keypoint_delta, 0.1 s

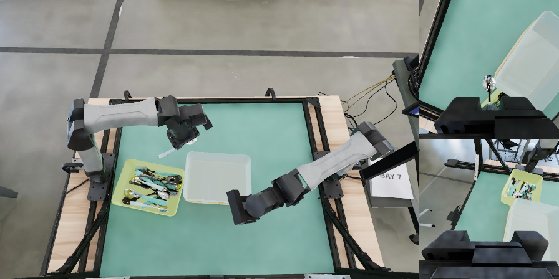R 83 864 121, -69 71 -17, -23 0 97, 31. L -127 849 363, 13 99 8, 50 1 -87, 7. Camera 1019, -1 91 42, 100 1 0

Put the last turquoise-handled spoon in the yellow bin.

R500507499502502504502501495 L468491474501498498516498489
